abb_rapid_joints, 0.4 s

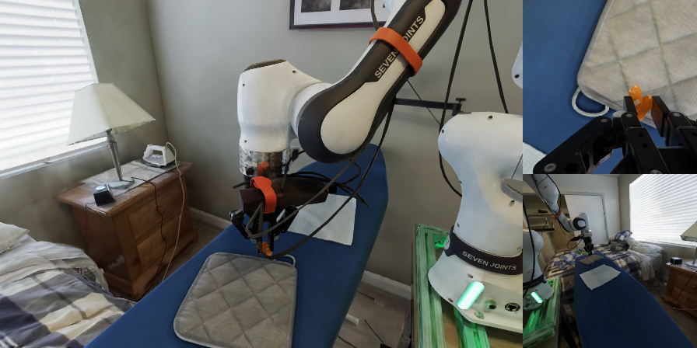R joints 72 -4 -44 -145 -4 142 79, 400 216 69, 0 2 -100, 74 67 2, 22. Camera 209 596 434, 41 -80 -43, -89 -46 -1
MoveAbsJ [71.8,-4.2,-44.4,-145.3,-4.1,142.1,79.3], vmax, fine, tool0;
g_MoveTo 21.9;

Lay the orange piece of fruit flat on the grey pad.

MoveAbsJ [72.9,5.6,-42.6,-143.2,5.2,146.4,74.2], vmax, fine, tool0;
g_MoveTo 0.0;
